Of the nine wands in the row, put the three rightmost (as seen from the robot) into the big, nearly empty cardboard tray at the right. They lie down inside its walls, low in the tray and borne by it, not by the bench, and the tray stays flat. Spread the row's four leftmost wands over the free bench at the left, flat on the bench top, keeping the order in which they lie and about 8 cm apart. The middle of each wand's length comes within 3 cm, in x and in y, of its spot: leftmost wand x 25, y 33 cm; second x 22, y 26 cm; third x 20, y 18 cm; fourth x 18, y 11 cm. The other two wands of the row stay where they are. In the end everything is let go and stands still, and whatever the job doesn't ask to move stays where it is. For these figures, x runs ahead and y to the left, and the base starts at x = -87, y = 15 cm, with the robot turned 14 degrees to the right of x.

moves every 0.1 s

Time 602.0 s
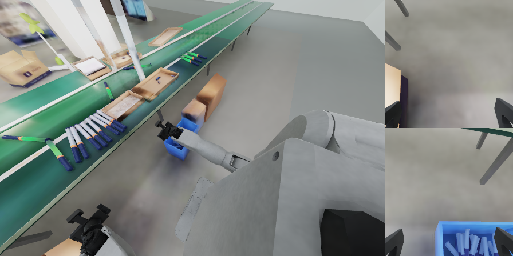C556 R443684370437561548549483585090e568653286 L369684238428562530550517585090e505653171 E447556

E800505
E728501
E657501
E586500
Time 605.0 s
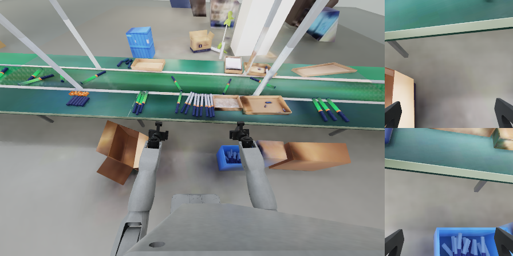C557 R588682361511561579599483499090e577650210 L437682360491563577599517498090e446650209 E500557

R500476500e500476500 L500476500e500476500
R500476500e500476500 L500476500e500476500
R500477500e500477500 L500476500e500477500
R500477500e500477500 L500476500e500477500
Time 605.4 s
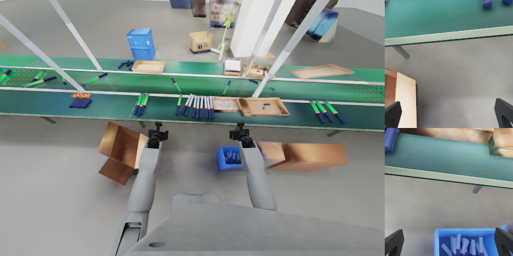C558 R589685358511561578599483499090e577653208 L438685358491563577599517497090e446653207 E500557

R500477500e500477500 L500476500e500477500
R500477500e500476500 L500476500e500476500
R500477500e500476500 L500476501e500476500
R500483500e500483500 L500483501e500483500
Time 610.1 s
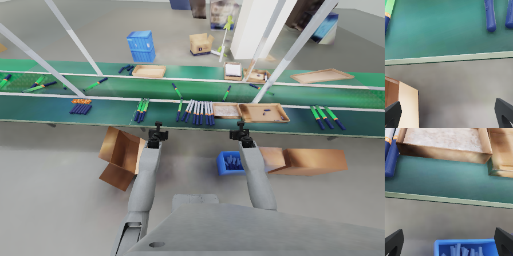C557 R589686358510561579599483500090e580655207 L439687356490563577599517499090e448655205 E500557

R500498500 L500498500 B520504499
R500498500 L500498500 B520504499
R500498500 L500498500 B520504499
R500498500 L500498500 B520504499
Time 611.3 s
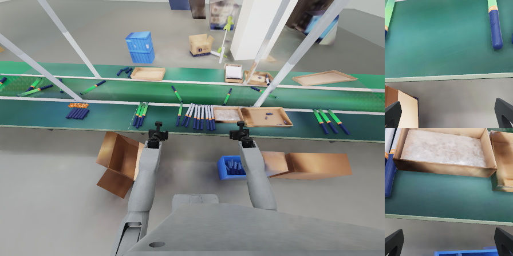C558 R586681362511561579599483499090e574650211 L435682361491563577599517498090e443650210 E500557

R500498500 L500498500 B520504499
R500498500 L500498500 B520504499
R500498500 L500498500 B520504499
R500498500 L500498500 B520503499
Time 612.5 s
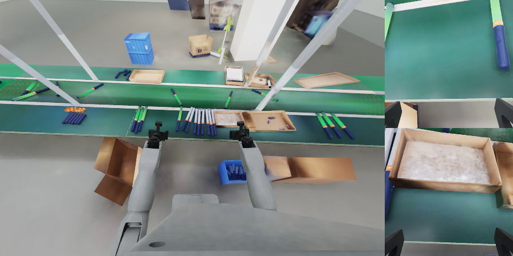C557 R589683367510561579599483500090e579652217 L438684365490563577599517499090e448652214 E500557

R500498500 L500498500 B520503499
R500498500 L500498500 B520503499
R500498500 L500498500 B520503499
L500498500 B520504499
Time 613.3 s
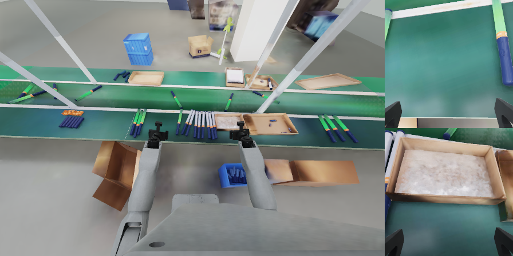C557 R591681362511561579599483499090e580650211 L441682360491563577599517498090e449650210 E500557

R500498500 L500498500 B520504499
R500498500 L500498500 B520503499
R500498500 L500498500 B520503499
R500498500 L500498500 B520503499
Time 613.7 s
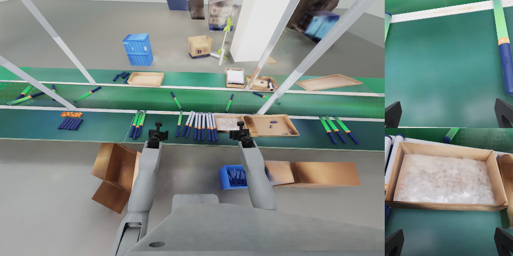C557 R590683361511561579599483499090e580652211 L439684360491563577599517498090e448652209 E500557

R500498500 L500498500 B520504499
R500498500 L500498500 B520504499
R500498500 L500498500 B520504499
R500498500 L500498500 B520504499
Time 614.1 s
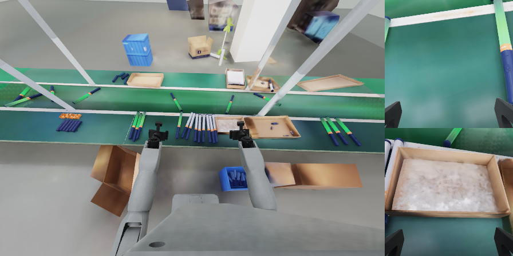C557 R594686364511561579599483499090e583655214 L443686363491563577599517498090e452654212 E500557

R500498500 L500498500 B520504499
R500498500 L500498500 B520504499
R500498500 L500498500 B520503499
R500498500 L500498500 B520503499
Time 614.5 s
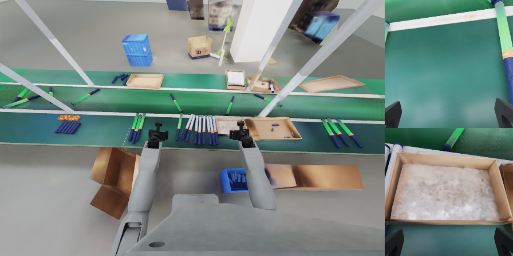C557 R591680363511561579599483499090e580649213 L440681362491563577599517498090e449649211 E500557

R500498500 L500498500 B520503499
R500498500 L500498500 B520504499
R500498500 L500498500 B520504499
R500498500 L500498500 B520504499
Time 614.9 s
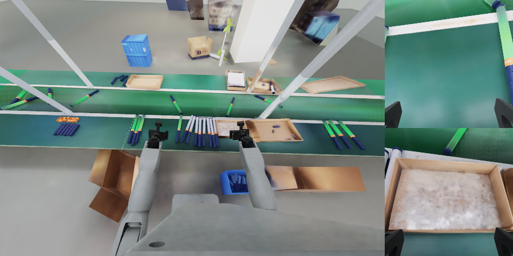C558 R588684362511561579599483499090e577653211 L437684360491563577599517498090e446652209 E500557

R500498500 L500498500 B520504499
R500498500 L500498500 B520504499
R500498500 L500498500 B520504499
R500498500 L500498500 B520503499
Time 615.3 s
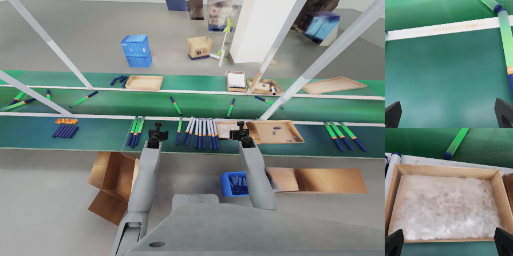C557 R590681360511561579599483499090e579650209 L439682359491563577599517498090e448650208 E500557

R500498500 L500498500 B520503499
R500498500 L500498500 B520503499
R500498500 L500498500 B520504499
R500498500 L500498500 B520504499
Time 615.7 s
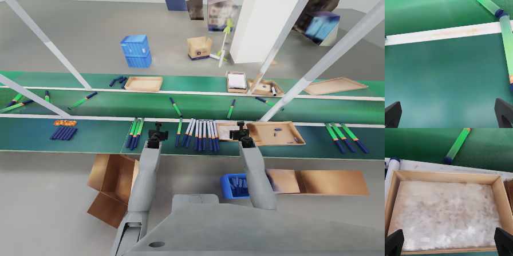C557 R590680360511561578599483498090e578649210 L439681360491563577599517497090e447649209 E500557

R500498500 L500498500 B520504499
R500498500 L500498500 B520504499
R500498500 L500498500 B519504499
R500498500 L500498500 B519504499
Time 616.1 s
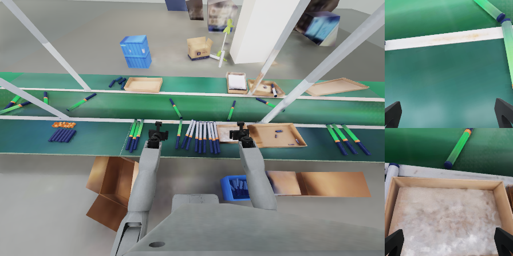C557 R591682362511561579599483499090e580651211 L440683360491563577599517498090e448651209 E500557

R500498500 L500498500 B520504499
R500498500 L500498500 B520503499
R500498500 L500498500 B520503499
R500498500 L500498500 B520503498
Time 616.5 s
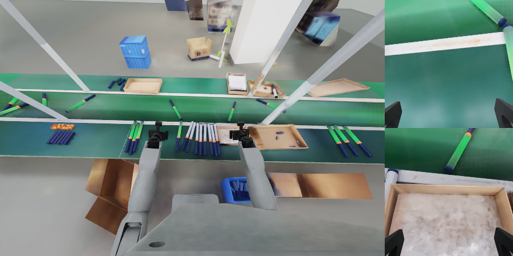C558 R592687360511561579599483499090e581655209 L441687359491563577599517498090e450655208 E500557

R500498500 L500498500 B520504499
R500498500 L500498500 B520504499
R500498500 L500498500 B520504499
R500498500 L500498500 B520504499
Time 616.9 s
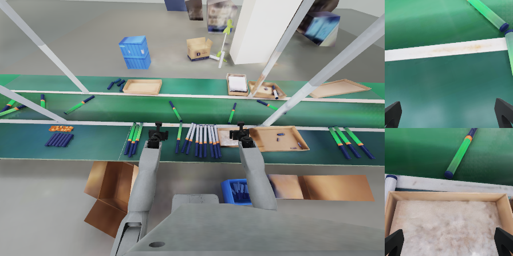C557 R590681358511561579599483499090e579650207 L439682357491563577599517498090e447650206 E500557

R500498500 L500498500 B520504499
R500498500 L500498500 B520504499
R500498500 L500498500 B520504499
R500498500 L500498500 B520503499
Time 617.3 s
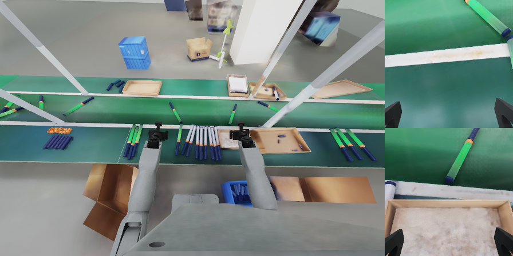C558 R594683364511561579599483499090e583652213 L443684363491563577599517498090e451652212 E500557

R500498500 L500498500 B520503499
R500498500 L500498500 B520503499
R500498500 L500498500 B520504499
R500498500 L500498500 B520504499
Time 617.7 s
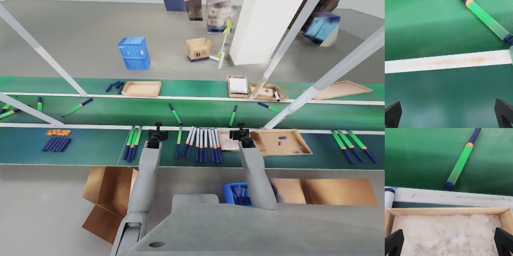C557 R596681361511561578599483498090e584650210 L445682360491563577599517497090e452650209 E500557

R500498500 L500498500 B520504499
R500498500 L500498500 B520504499
R500498500 L500498500 B519504499
R500498500 L500498500 B519504499
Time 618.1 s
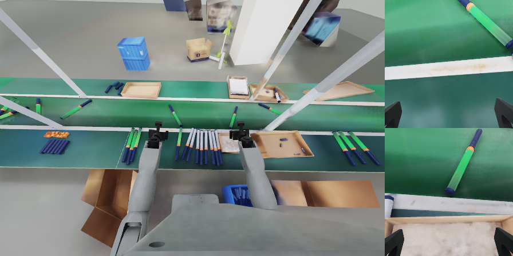C558 R588686361510561579599483500090e578655210 L437687358490563577599517499090e447655207 E500557

R500498500 L500498500 B515503499
R500498500 L500498500 B510502499
R500498500 L500498500 B505502499
R500498500 L500498500
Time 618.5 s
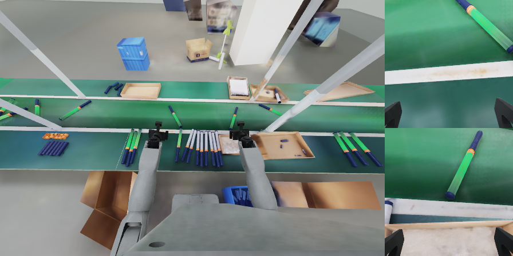C557 R591683362510561579599483501090e583652211 L440684358490563577599517500090e451652207 E500557

R500498500 L500498500
R500498500 L500498500
R494502492498500501460 L508503496497500499460
R489506484496500502460 L516509492495500498460
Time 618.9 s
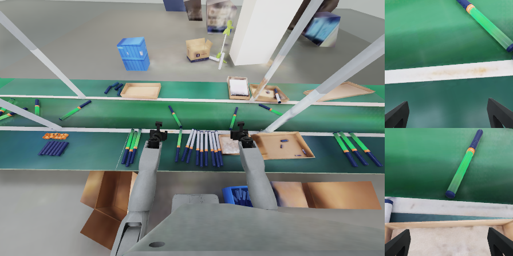C557 R591684360510562578599484501066e582652209 L441685357490564576599516499065e452652207 E500557

R480515469492500503460 L530519485490500495460
R472521459490500505477 L540525481487500494478
R466525452488500506493 L547529477485500493494
R465526449487500506500 L551531475484500493500
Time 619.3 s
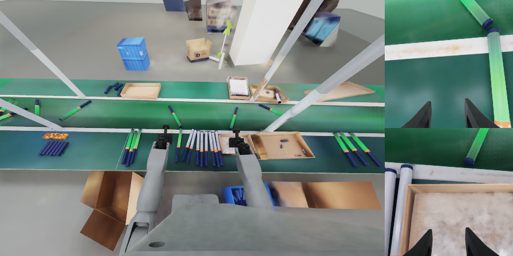C557 R583691347506571570599489502033e578652201 L454692352494574567599510497032e459653207 E500557

R466525448487500505500 L547532476484500493500
R466525448488500506500 L542531478486501493500
R468523451488500505500e485485471 L529529484490501495500e491490504
R471522454488500505500e488491475 L519525489493500497500e484496505
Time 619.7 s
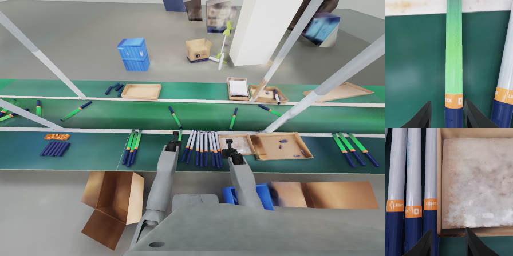C557 R566705325501584555600497503033e567649188 L472709344505586551600498494032e463652208 E500557

R479524468492499503500 L503521496496501500500
R487527479495500502500 L491518500498499502500
R494524489497500501500 L498510501
R497519494 L500503502
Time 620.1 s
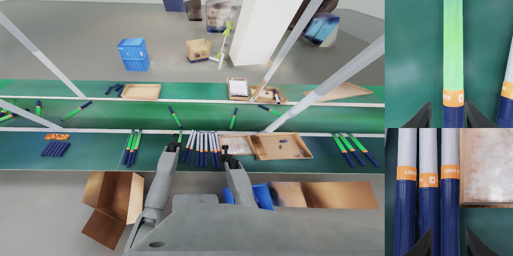C557 R561714318498587549600500503033e565649184 L471715343503588548600500494032e459652210 E500557

R499509499 L501499503
R499503500e505500501 L500498503
Re505500501 L500498503e495500502
L501499502
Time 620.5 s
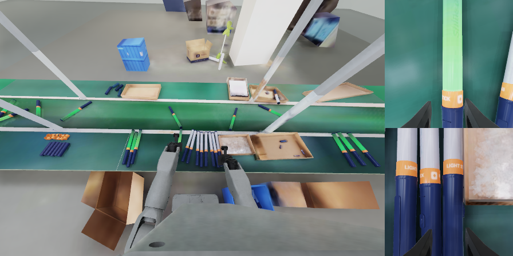C557 R560716317498588548600501503033e565649184 L471715343504588548600499494032e459652210 E500557

L501499502
L498500501
L498500501
hold
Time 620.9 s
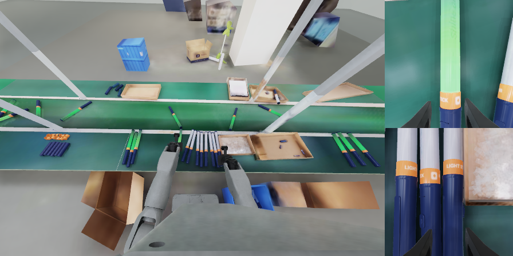C557 R560716317498587548600501503033e565649184 L472715343504587549600499494032e458652210 E500557

hold
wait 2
R503503498 L501503502
R504506495 L502506504
R505508494 L502508505
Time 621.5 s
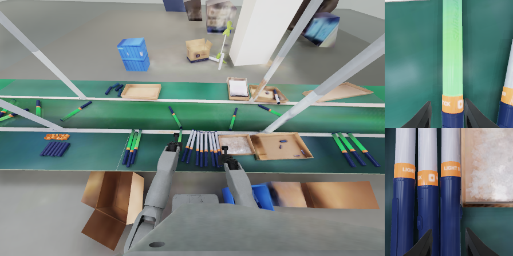C557 R561716317498587550600500503033e566648184 L471716344503587549600500494032e458652211 E500557

R505510492 L504508505
R506511491 L505508506
R503508494 L504505504e495500507
R500509497e509500501 L503506502e493500505
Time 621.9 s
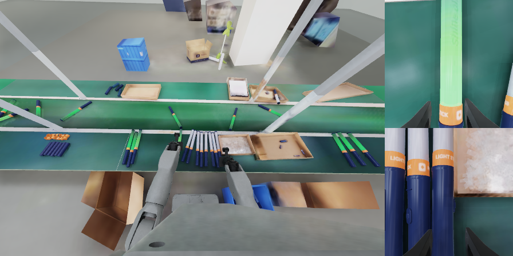C557 R563719315499587549600500503033e568648183 L473718346504587549600499494032e458652214 E500557

R499510499e509501503 L503509501
R501508499 L496508500
R501505502 L498507500
R499505503 L500506501
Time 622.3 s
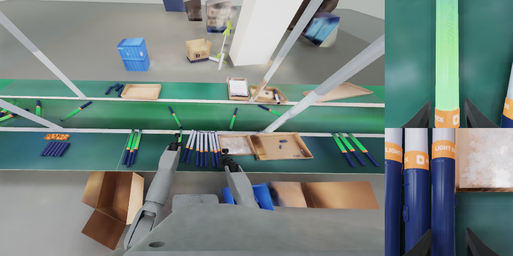C557 R563721314498587549600500503033e570648183 L473721347504587549600499494032e457652215 E500557

R499505505 L500506502
R499506504 L501505503
R499505504 L501504503e493500506
R500506503 L501504504e492500507
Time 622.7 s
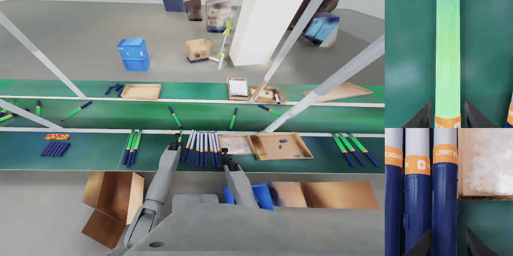C557 R563723316497587549600501504033e570649185 L473723348504587549600499494032e456651216 E500557

R501506503e507501506 L500505503
R501506503e508501506 L498505503
R504507503 L500505502
R503508502 L500505503
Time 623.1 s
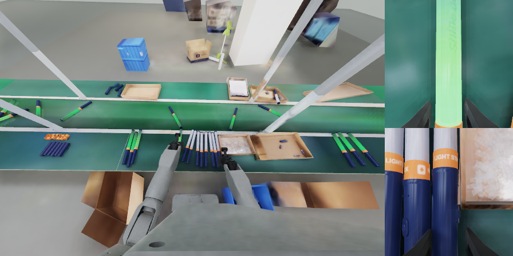C557 R562724318497587550600502503033e572649186 L472724349504587549600499494032e455651218 E500557

R501508501 L501505503
R502508501 L501505503e493499506
R502507500 L502504502e492499505
R501505501 L499504501
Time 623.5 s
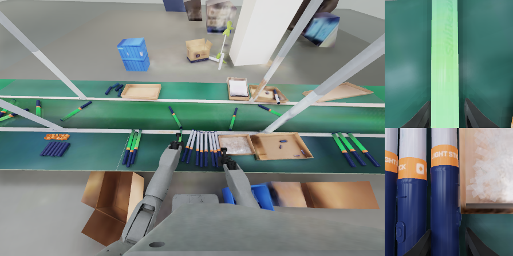C557 R563726318498587549600501503033e572649188 L473725350504587549600499493032e453651220 E500557

R500503501499500500478 L497502500499500501479
R500502500499500500478 L500502499499500501479
R502501500500501499485e505500502 L501501499500500500485
R502501500500501499485e505500501 L501501499500500500485
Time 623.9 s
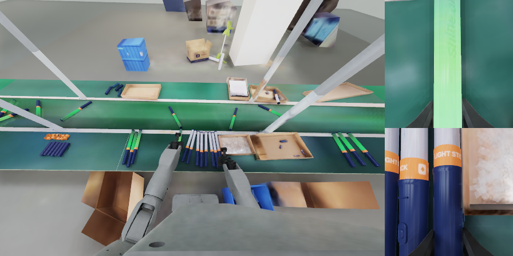C557 R562726318497587549600501503027e572649188 L473726350503587549600500494026e453651220 E500557

R504502500499500499485 L500501499499500500486
R502502500
hold
R501497501 L500498499
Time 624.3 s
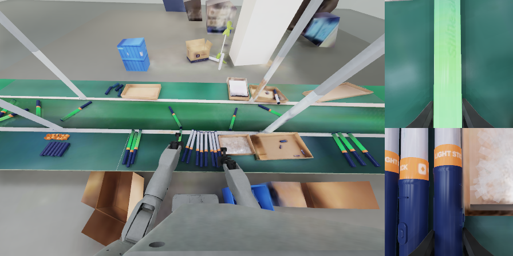C557 R562726318497588548600501504027e573649188 L473726350503587549600500494026e453651220 E500557

R501494500 L500494500
R501491501 L500491499
R501489500 L500489499
R501492501 L500492500e490500499
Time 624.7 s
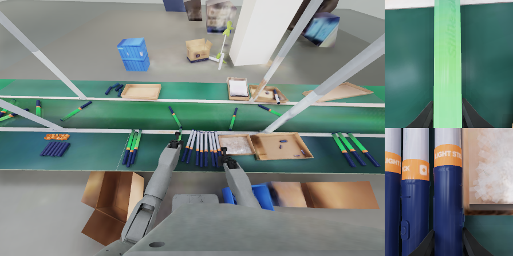C557 R562724318497588547600501504027e573649188 L473722351503587549600500494026e453651220 E500557

R501495502 L500497499e490500500
R501498501 L499500499
R501498500 L495499501
L497499501
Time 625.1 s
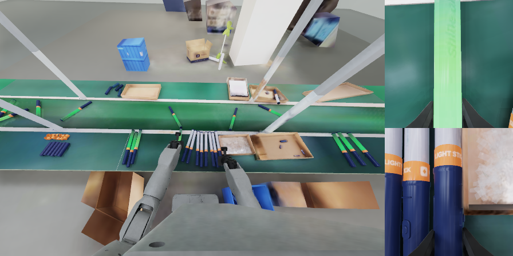C557 R562723318497588547600501504027e573649188 L473723350503588548600499494026e451651220 E500557

R501498501
hold
hold
hold
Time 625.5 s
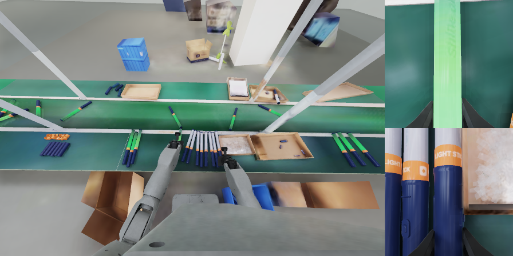C557 R562723318497588547600501503027e573649188 L473723350503588548600500494026e451651220 E500557

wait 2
R500487501 L499488500
R500474500 L496476500
R503459501501501500490 L480475501
R506452501501503501490 L462483501
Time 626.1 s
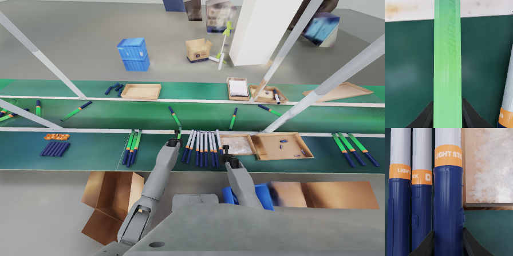C557 R563712318499588548600501502027e574649186 L470714351505587549600498493026e447651219 E500557

R526465504501510502490 L438495500500498501490
R546480505500515503490e518499502 L425502500500497502490e447490499
R566493508501521503490 L423505499e443487500
R566501508501524505490 L421504501501498501490e444485501
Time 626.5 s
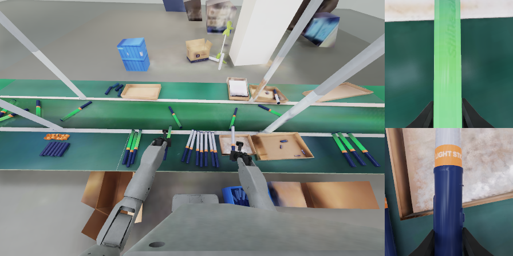C557 R587703321510587549597502477027e579649187 L446713351504588548600498495026e431647219 E500557

R561504508502525507490 L417504503501498502490
R557505510502525508490e485505521 L417502504501497502490
R557504513504524507490e494505526 L426503504
R565501514504525505490 L433501505
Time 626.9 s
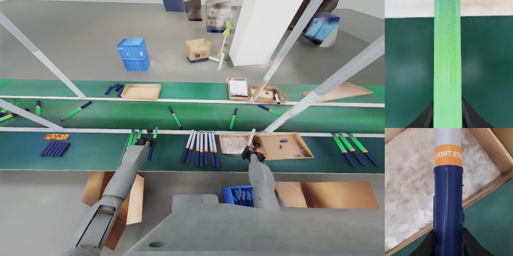C557 R608705323518587547585511448027e573650193 L419715351501588548600500498026e415642220 E500557

R570500514504527504490 L451511504
R563501516505528505490e497504542 L465521503501498501490e483490511
R554503521506527506490e501502545 L483524503e492495511
R556502521506527505490 L496522502
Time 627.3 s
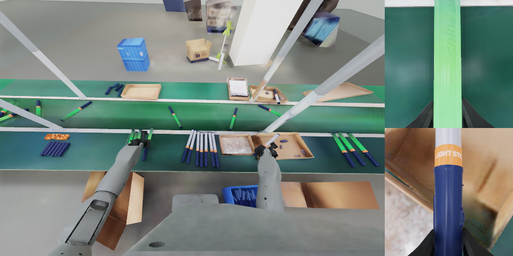C557 R641706327535585540552518417027e572651211 L405723351500588547600500499026e408638224 E500557

R563499518505529502490 L498513503
R557499520506528502490 L499507505
R541507521505522502490 L500503504
R532513520503518502490 L500501503
